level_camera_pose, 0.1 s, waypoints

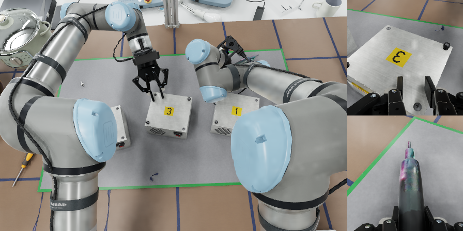R 214 782 557, 54 77 33, 52 0 -85, 35. L -91 719 397, 27 59 -76, -94 0 -33, 32. Camera 815, -4 91 41, 100 4 0
R554696389554577533552500415035 L477680349527559424406500467032

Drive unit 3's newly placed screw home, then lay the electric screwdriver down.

R546674383548583530550502413000 L477680349527559424406500467031
